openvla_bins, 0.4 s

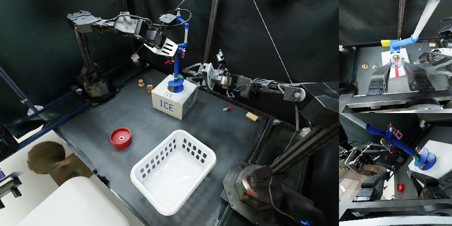R 74 -163 696, -87 -27 42, 32 33 89, 60. L 7 -241 706, 46 7 88, 77 47 -44, 29. Camera 654, 0 -68 -73

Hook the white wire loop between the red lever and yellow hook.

128 128 128 128 128 128 255 128 126 129 122 126 127 2
